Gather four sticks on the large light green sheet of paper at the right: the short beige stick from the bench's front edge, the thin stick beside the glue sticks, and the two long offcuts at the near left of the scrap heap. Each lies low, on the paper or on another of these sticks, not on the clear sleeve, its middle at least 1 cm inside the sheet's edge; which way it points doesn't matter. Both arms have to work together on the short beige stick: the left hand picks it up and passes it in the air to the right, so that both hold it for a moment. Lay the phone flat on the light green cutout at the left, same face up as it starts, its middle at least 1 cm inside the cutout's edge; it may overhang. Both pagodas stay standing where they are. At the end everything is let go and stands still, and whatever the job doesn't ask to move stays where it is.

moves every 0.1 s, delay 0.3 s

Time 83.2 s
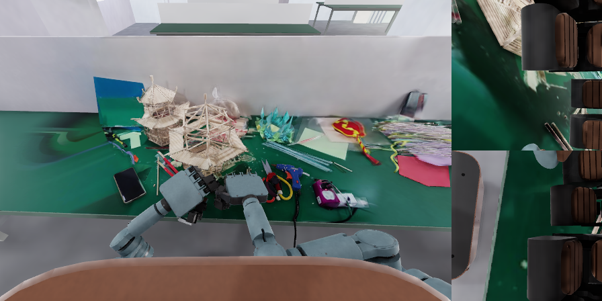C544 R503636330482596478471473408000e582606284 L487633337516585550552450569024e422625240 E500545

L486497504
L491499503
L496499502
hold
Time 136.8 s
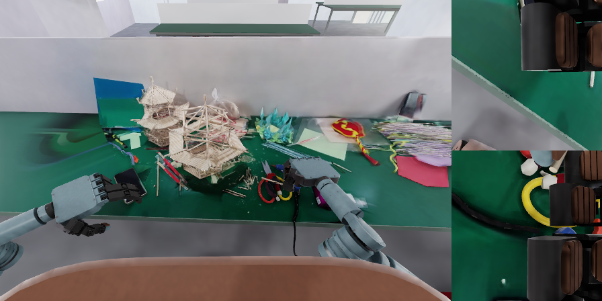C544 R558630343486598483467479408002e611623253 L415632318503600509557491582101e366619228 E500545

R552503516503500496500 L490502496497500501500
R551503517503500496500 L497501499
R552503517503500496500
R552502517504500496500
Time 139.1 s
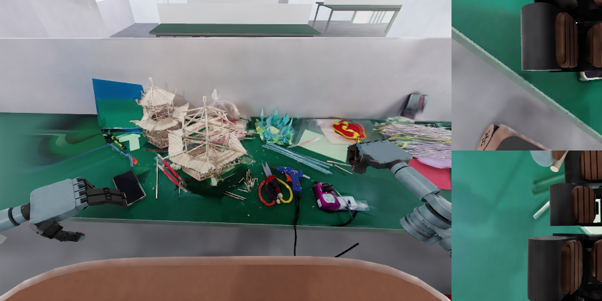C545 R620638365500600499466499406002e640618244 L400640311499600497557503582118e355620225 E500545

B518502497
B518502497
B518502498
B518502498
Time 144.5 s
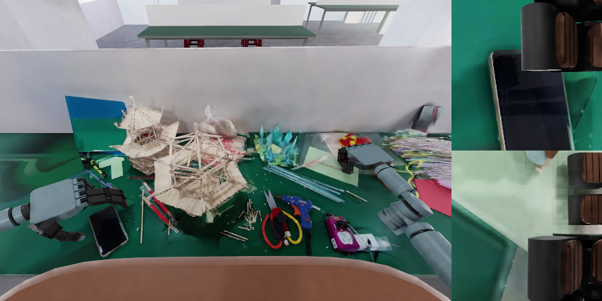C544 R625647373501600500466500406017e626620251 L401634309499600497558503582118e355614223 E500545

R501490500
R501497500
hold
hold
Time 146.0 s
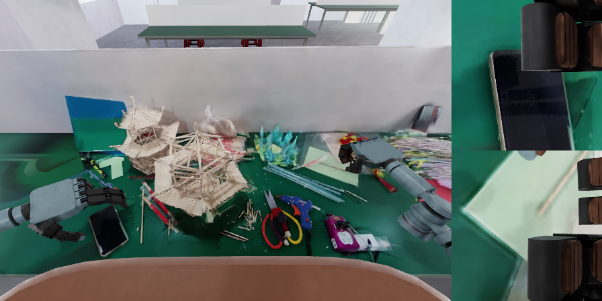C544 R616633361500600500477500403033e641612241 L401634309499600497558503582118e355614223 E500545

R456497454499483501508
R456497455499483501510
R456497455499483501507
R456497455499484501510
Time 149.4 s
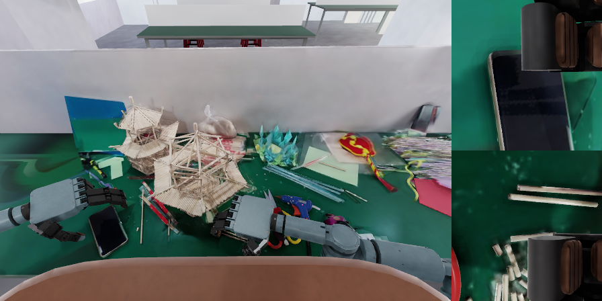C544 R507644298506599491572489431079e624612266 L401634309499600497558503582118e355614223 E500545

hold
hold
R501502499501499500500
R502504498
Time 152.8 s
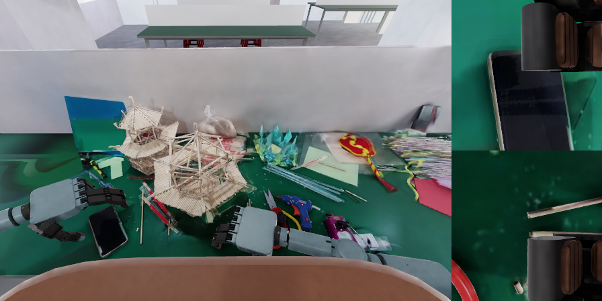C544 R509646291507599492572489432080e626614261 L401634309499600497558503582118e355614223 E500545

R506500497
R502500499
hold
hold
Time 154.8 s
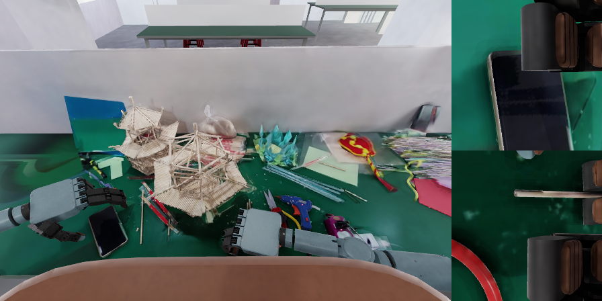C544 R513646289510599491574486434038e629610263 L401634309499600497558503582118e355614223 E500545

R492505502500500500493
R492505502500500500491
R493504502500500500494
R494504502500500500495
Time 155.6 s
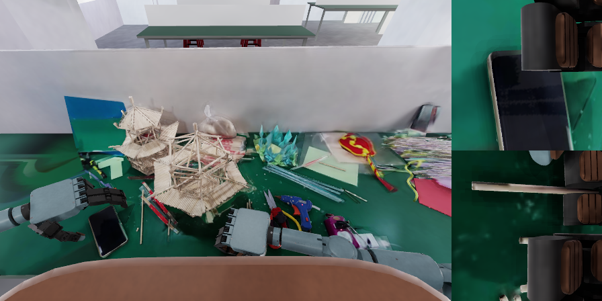C544 R506649291510599491574486434007e623613265 L401634309499600497558503582118e355614223 E500545

R500489499
R501481500
R501476500
R500486501
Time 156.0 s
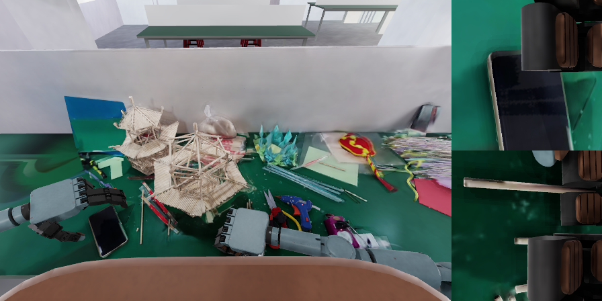C544 R505648291510599491574486434006e622612266 L401634309499600497558503582118e355614223 E500545

R500497501
hold
hold
hold
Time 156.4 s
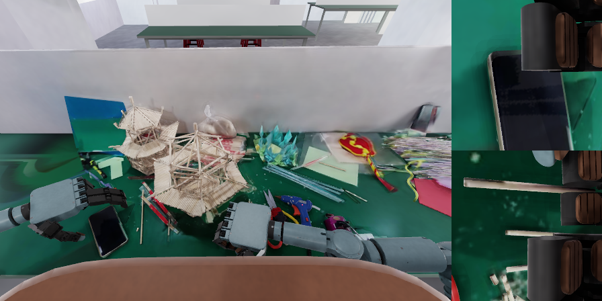C544 R505641291510599492574487434006e624607273 L401634309499600497558503582118e355614223 E500545

R506497500
R512494501
R524488502
R534484503
R540482505
R542482506
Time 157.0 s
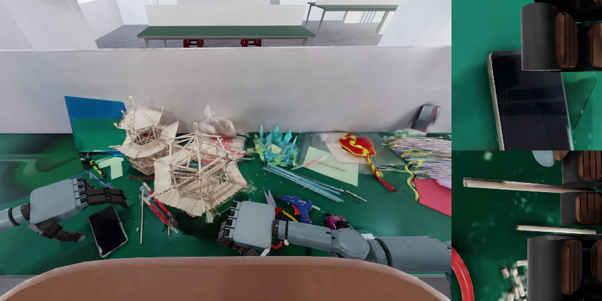C544 R509639291510599491574486434006e628604273 L401634309499600497558503582118e355614223 E500545

R544486514500504500500
R545491521500507500500
R547498529500511500500
R548502534500513500500
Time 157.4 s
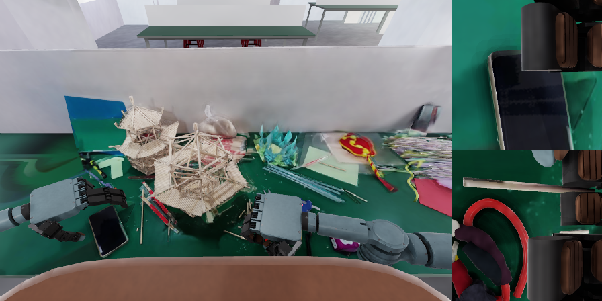C544 R526631293510599491573487433006e642597267 L401634309499600497558503582118e355614223 E500545

R549503535499514499500
R549502535499513499500
R549502536500513500500
R548502536500514500500
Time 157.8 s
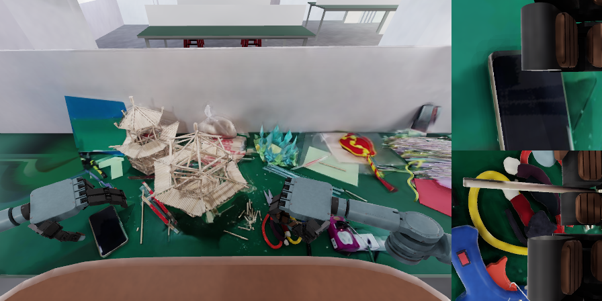C544 R545629306508599489562487423006e652594254 L401634309499600497558503582118e355614223 E500545

R547503534499513500500
R548503534500513500500
R548502535500513500500
R547502535500513500500
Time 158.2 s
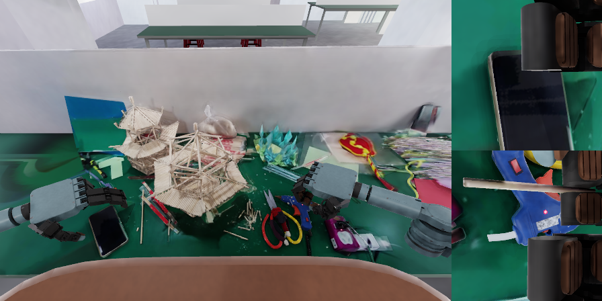C544 R566630321506599488546486412006e656593245 L401634309499600497558503582118e355614223 E500545

R547502536500513500500
R547502536500513501500
R544506536500512500500
R540511537500511500500
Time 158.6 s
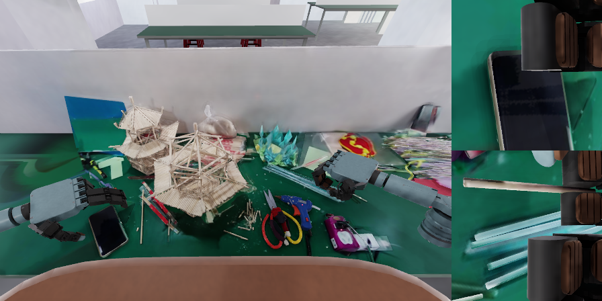C544 R584631334504599487530486406006e657593242 L401634309499600497558503582118e355614223 E500545

R536518538500510500500
R532522538500509500500
R525522533500507501500
R521522529500505501500
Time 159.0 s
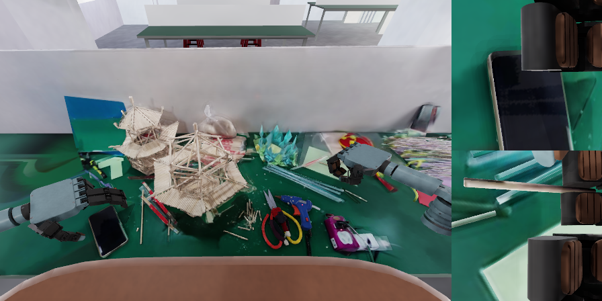C544 R605635351502599486511486402006e654595246 L401634309499600497558503582118e355614223 E500545

R513520518500503501500
R506518509500502500500
R501513503
R499508500
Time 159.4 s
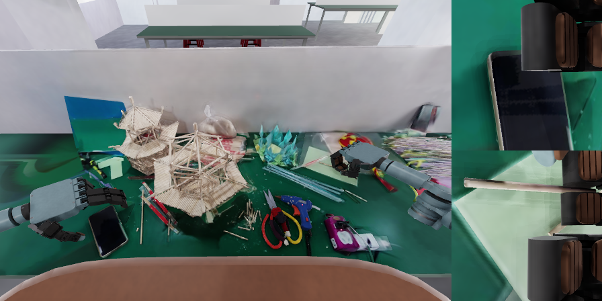C544 R616644364500599486502486401006e647601254 L401634309499600497558503582118e355614223 E500545

R502500495500500501516
R505494490500500500516
R507493487500500500525
R507494486500500500518
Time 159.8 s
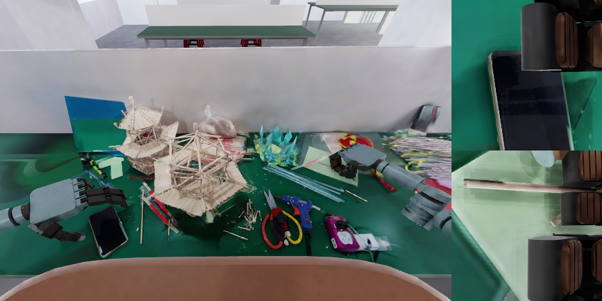C544 R617648366500599487500487401008e645603255 L401634309499600497558503582119e355614223 E500545

R507496486500500500526
R507497486500500500520
R507497487499500500526
R507498487499500500519
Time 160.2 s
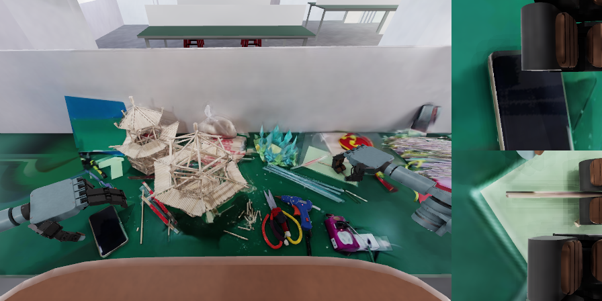C544 R619645360500599487501487401038e648602250 L401634309499600497558503582119e355614223 E500545

R506494490500500499518
R504491492500500500511
R503494496500500500505
R502499499
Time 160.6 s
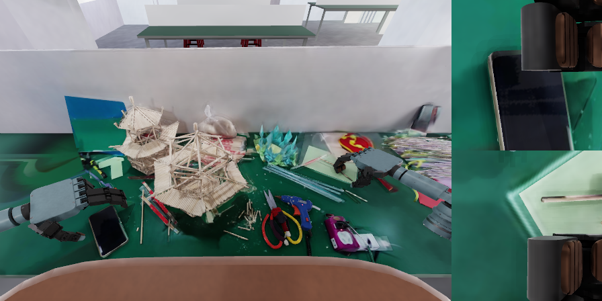C544 R622644355500599486501486401070e651600245 L401634309499600497558503582119e355614223 E500545

hold
hold
hold
R499495497
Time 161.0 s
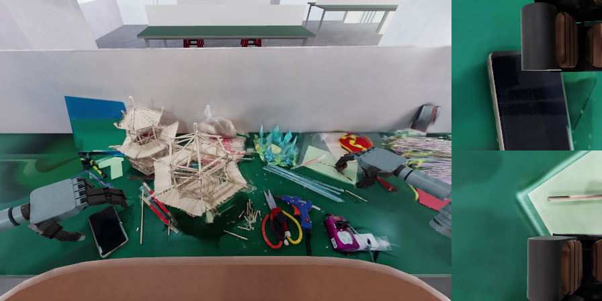C544 R623641354500599486501486401077e653598243 L401634309499600497558503582119e355614223 E500545

R499490494
R492485486501498500500
R484482479501496500500
R470487471501493501500
R460492466502491501500
R452495463502489502500
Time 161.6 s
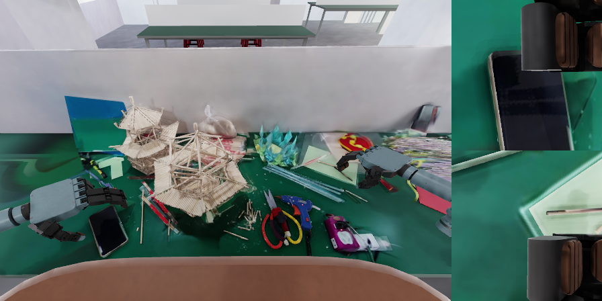C544 R620636349500599487503487401077e655596239 L401634309499600497558503582119e355614223 E500545

R451496463502489502500
R450496463502489502495
R450496463502489502495
R450496463502488502500
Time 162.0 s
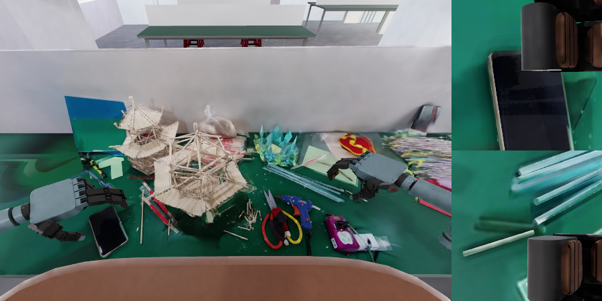C544 R602632335499599489517490402077e656595231 L401634309499600497558503582119e355614223 E500545

R450496463502488502500
R450496464502489502500
R450496465502489503500
R449500471502489503500
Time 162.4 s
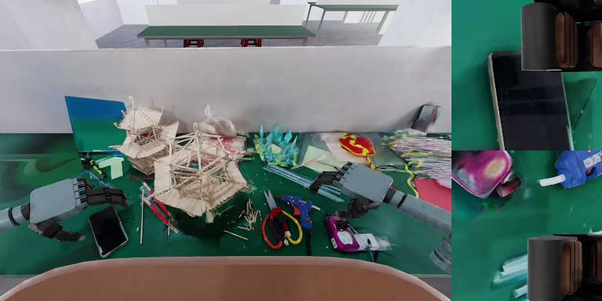C544 R581630320498600493534494406074e654598226 L401634309499600497558503582119e355614223 E500545

R449503476501489502500
R449506482501490502507
R449508486502490502507
R448509488501490502510
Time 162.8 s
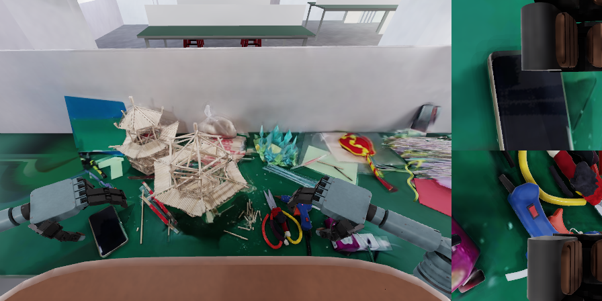C544 R560630306496600495549497413074e650603226 L401634309499600497558503582119e355614223 E500545

R449509488501490501508
R451508488501490501510
R453508489501490502507
R466506493501493501506
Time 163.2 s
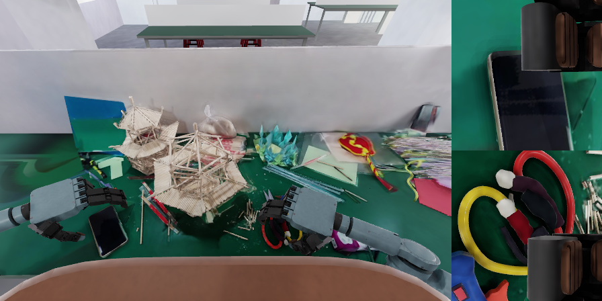C544 R541633301495600496560500420081e643610234 L401634309499600497558503582119e355614223 E500545

R477503495500496501500
R490502498
R497501499
hold
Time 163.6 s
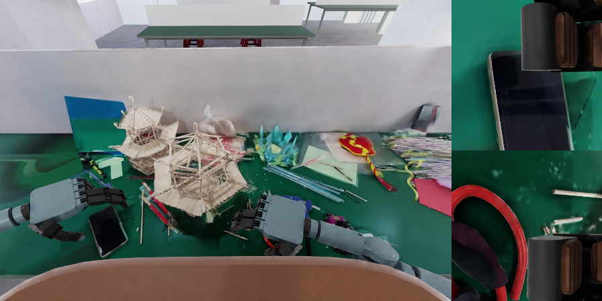C544 R521636296494600496570502429091e633616244 L401634309499600497558503582119e355614223 E500545

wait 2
R498502501500500498492
R496504501499500497492
R493506502498500494472
R490509504497500492476
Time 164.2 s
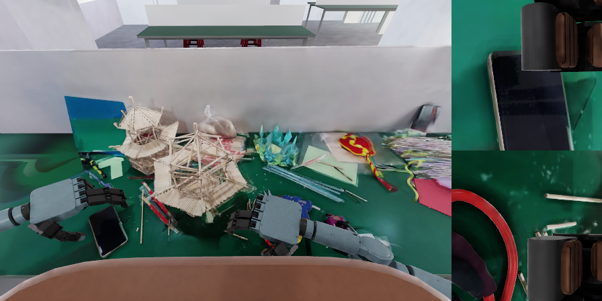C544 R520637296494600496570501429091e632616246 L401634309499600497558503582119e355614223 E500545

R490510505499500491477
R491511504498500492482
R494510502499499495492
R497511502
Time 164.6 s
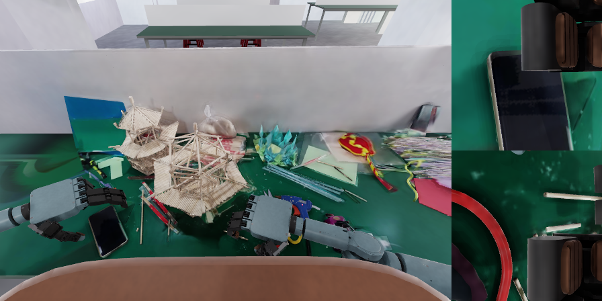C544 R516640297503600492570492429051e631612257 L401634309499600497558503582119e355614223 E500545

R498509500
R499506499
R500503500
hold
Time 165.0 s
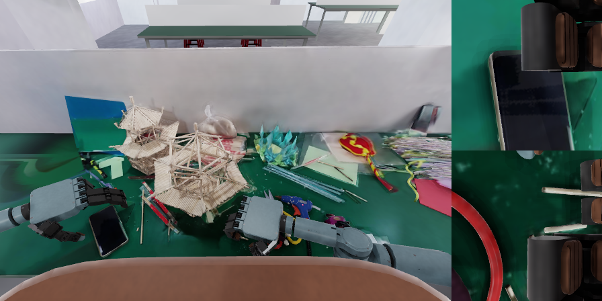C544 R514644298509599490569487429036e629610264 L401634309499600497558503582119e355614223 E500545

hold
hold
R499500499499500499500
R499500498
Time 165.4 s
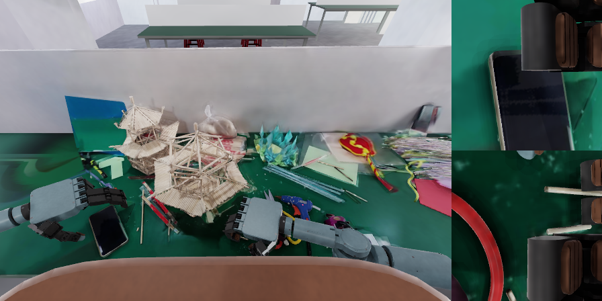C544 R514645298509599490569487429036e629611263 L401634309499600497558503582119e355614223 E500545

R500502499
R500505500
R497506501499501500493
R494505502499501500493
R493505502500500500492
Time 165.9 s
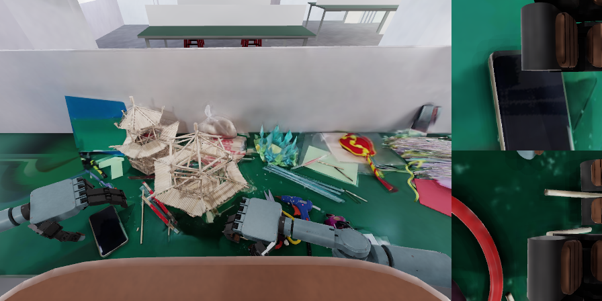C544 R514646297510599490569486429036e628611264 L401634309499600497558503582119e355614223 E500545

R492505502500500500493
R492505502499500500490
R493505502500500500493
R494505502500500500494
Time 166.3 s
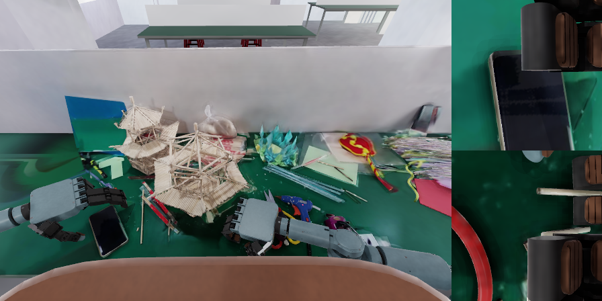C544 R512648298510599490569486429021e626612263 L401634309499600497558503582119e355614223 E500545

R494505502
R497503501
hold
R500498499
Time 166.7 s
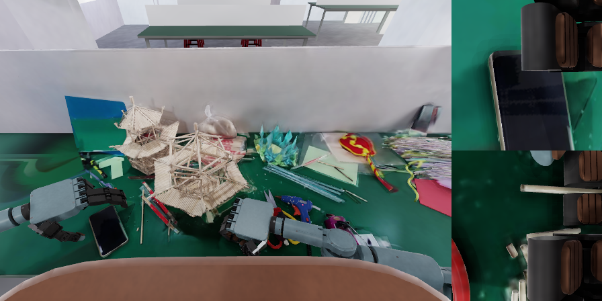C544 R509649299509599490569486429007e623614263 L401634309499600497558503582119e355614223 E500545

R500494499
R502493496
R504494494
R503487495
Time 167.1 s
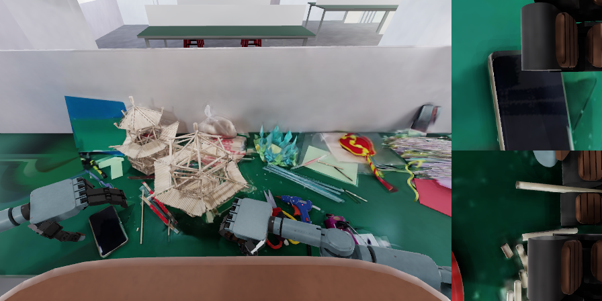C544 R508649300509599490569486429006e622614263 L401634309499600497558503582119e355614223 E500545

R502479496
R502486498
R501497499
hold
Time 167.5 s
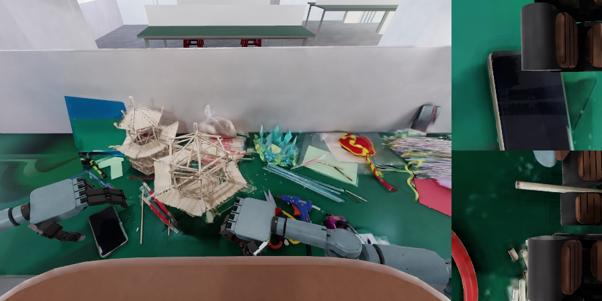C544 R509644297509599490569486429006e625611266 L401634309499600497558503582119e355614223 E500545

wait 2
R506498500
R512494501
R524488502
R534483503
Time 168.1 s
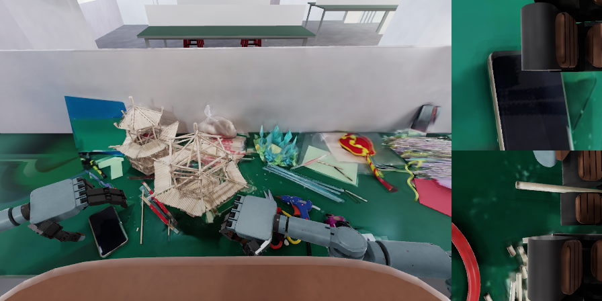C544 R510641297509599490569486429006e627608269 L401634309499600497558503582119e355614223 E500545

R539482504
R541481506500502499500
R543486513500505499500
R545490520501507500500
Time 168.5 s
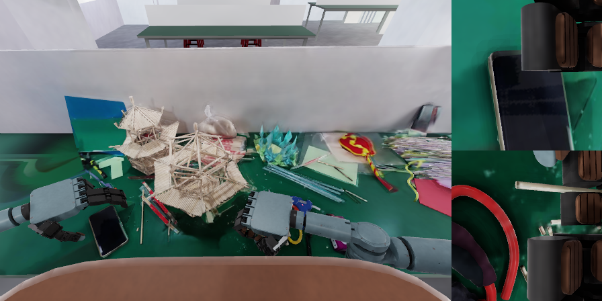C544 R521636297510599490569486429006e636602267 L401634309499600497558503582119e355614223 E500545

R547497528500511500500
R548501534500513499500
R548502536500514499500
R548502536499514500500
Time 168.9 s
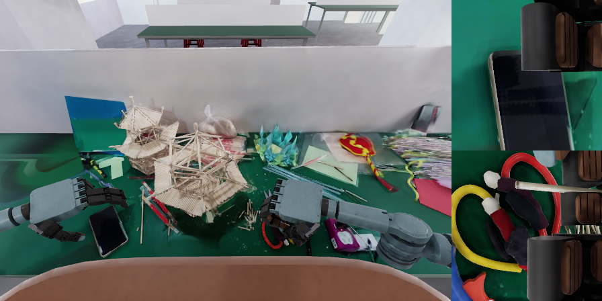C544 R539629304509599490563487424006e649594259 L401634309499600497558503582119e355614223 E500545

R548502536500514500500
R547502535500514500500
R546502534499514500500
R548502536500514500500
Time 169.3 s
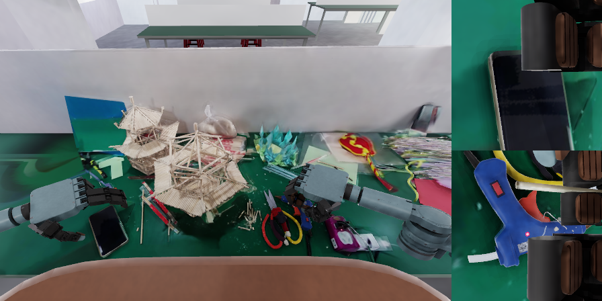C544 R559629319507599488547486413006e655593249 L401634309499600497558503582119e355614223 E500545

R547502536500514500500
R546502536500514500500
R543506536500513500500
R540510537500511500500
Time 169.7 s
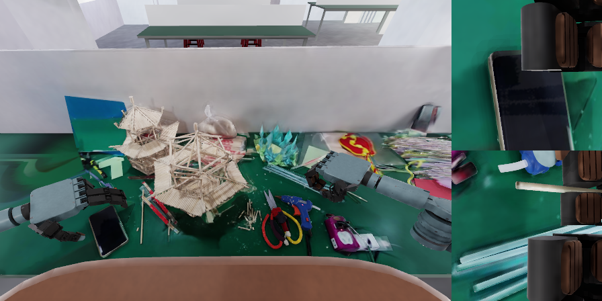C544 R580630334504599487528486405006e656593244 L401634309499600497558503582119e355614223 E500545

R535516538500510500500
R532519538500509500500
R526521533500507501500
R523520529500506501500
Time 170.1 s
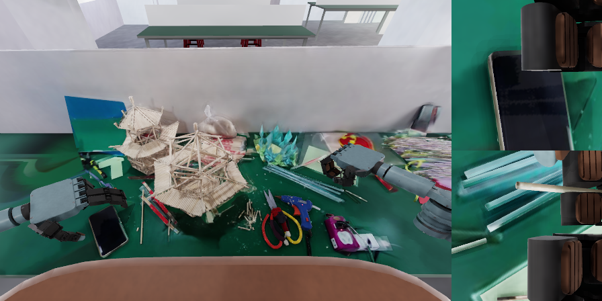C544 R598634350502599486510486402006e654595246 L401634309499600497558503582119e355614223 E500545

R513519518500504501500
R505517509
R500512503
R499508501
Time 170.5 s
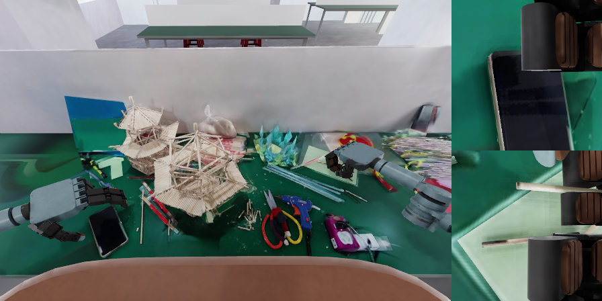C544 R609642363501599486501486401006e648601252 L401634309499600497558503582119e355614223 E500545

R502500495500500500516
R504494490500500500516
R506492488500500500524
R507493487500500500518
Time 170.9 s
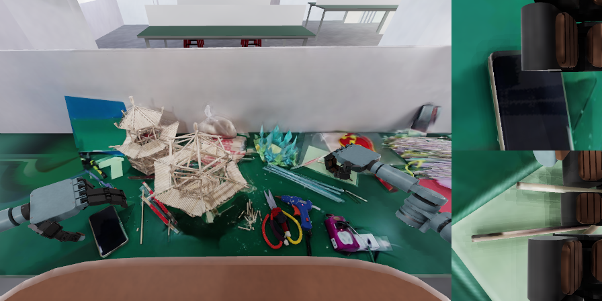C544 R610646364500599486500486401009e645604253 L401634309499600497558503582119e355614223 E500545

R507495486500500499525
R506497486500500500519
R506497487500500500526
R507497487499501500519
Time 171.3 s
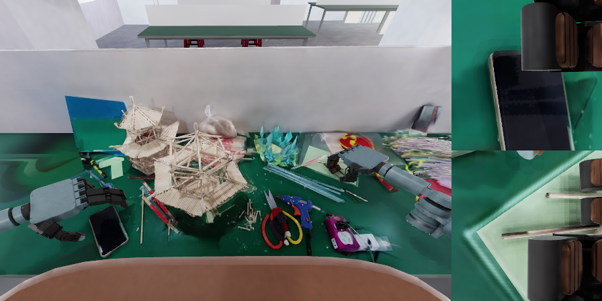C544 R612643358500599487500487401039e649602248 L401634309499600497558503582119e355614223 E500545

R505494490499500500516
R504491493500500500509
R503494497501500500505
hold
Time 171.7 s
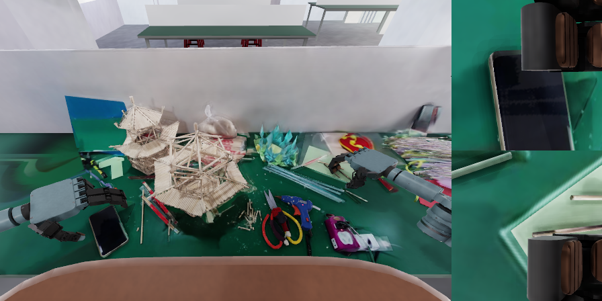C544 R615642353500599486500486401071e652600243 L401634309499600497558503582119e355614223 E500545

hold
hold
hold
R501496497
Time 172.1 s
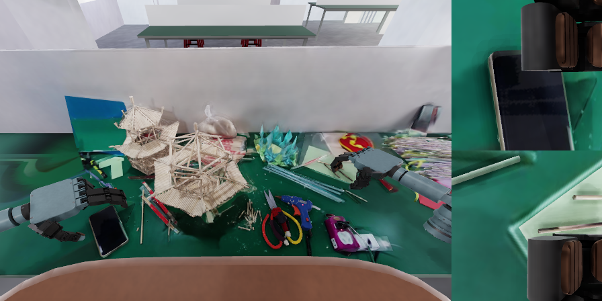C544 R616640352500599487500487401076e653599241 L401634309499600497558503582119e355614223 E500545

R501491493
R505489486500496500495
R509489480500492500495
R514495477499486499486
R516501475499482499489
R517505476500482500486
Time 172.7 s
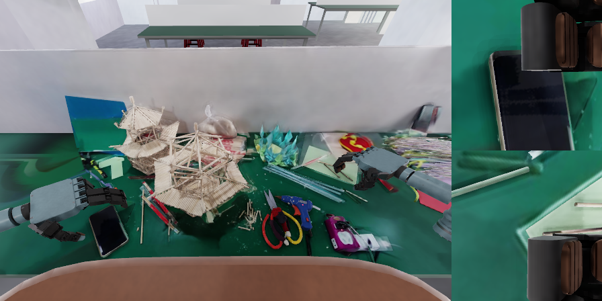C544 R617636347501599487505487401075e656595239 L401634309499600497558503582119e355614223 E500545

R516506477500482500488
R510511482500486500487
R508516487500492500491
R503517492500496500494
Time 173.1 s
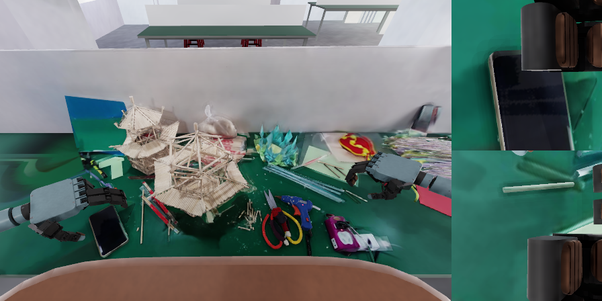C544 R622636336504599486530486406049e659589239 L401634309499600497558503582119e355614223 E500545

R500516498
R499510499
R499506499
R500503500
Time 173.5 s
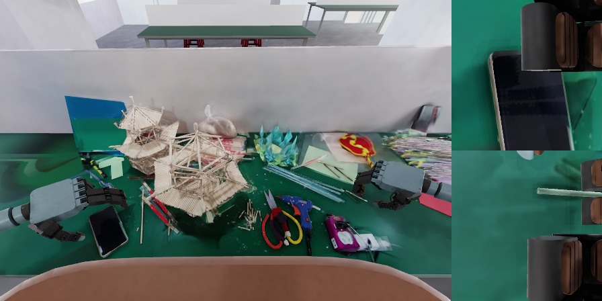C544 R625642332506599488540486410036e658590242 L401634309499600497558503582119e355614223 E500545

hold
hold
hold
hold
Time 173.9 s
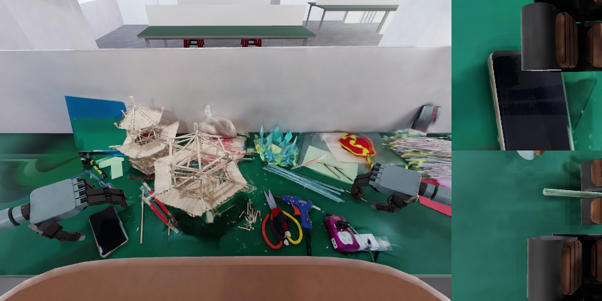C544 R625644332506599487541486410035e657592242 L401634309499600497558503582119e355614223 E500545

R500502500
R500503500
R500504500
R499505500
R497505502500500501494
R495505504500500501494
